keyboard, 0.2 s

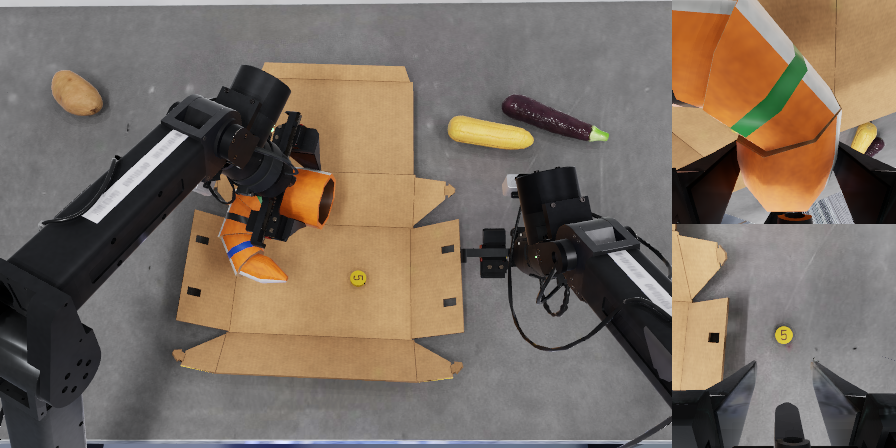R 230 772 349, 0 91 41, 100 0 0, 46. L -44 727 412, 43 89 15, 28 -29 92, 70. Camera 848, -1 89 46, 100 1 0

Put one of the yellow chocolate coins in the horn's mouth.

R> x1 L> d2 f6 s4 k2 q2 x41
